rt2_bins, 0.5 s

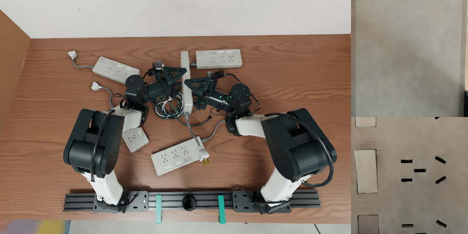R 383 5 182, 41 91 -2, -2 -1 -100, 92. L 428 20 184, 44 -90 -2, 3 -1 100, 86. Camera 75 31 788, 32 3 -95, 0 -100 -3

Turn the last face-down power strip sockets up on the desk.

0 128 129 128 128 127 128 51 128 128 127 128 129 128 0
